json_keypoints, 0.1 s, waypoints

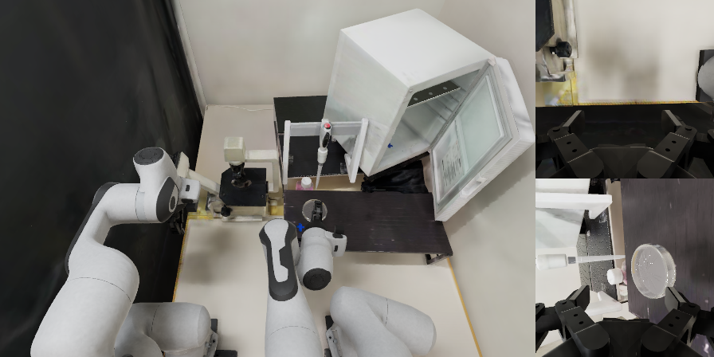R 352 -167 256, 82 -14 -55, -54 11 -84, 85. L 320 276 314, -3 1 -100, -100 3 3, 85. Camera -105 -15 1177, 55 1 -83, -2 -100 -3
{"right": {"points": [253.0, -149.8, 321.5, 380.1, -172.4, 299.4, 323.5, -161.2, 211.7]}, "left": {"points": [323.4, 274.4, 433.6, 267.3, 277.3, 315.3, 372.1, 273.8, 312.1]}}

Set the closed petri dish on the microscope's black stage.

{"right": {"points": [251.4, -156.7, 322.5, 378.8, -181.8, 305.0, 325.3, -171.2, 215.3]}}
